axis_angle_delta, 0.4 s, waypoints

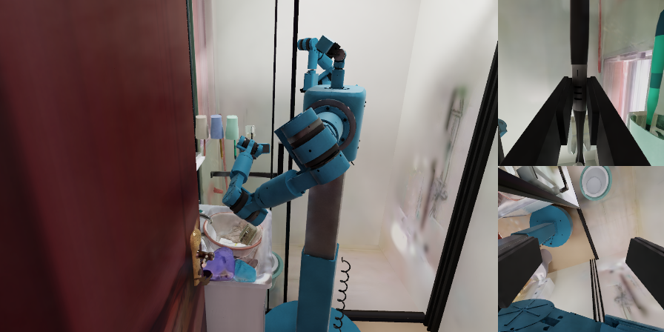R 184 -486 559, 0 5 -100, -3 -100 -5, 72. L 419 -250 356, 43 -87 -23, 90 44 0, 12. Camera -120 1132 795, 35 -87 -34, -93 -37 0

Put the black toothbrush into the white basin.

right position: 0.0 0.0 0.0
left position: -0.5 1.5 0.1; rotation: 0.40 -0.84 0.38 0.3; gripper: 0.0
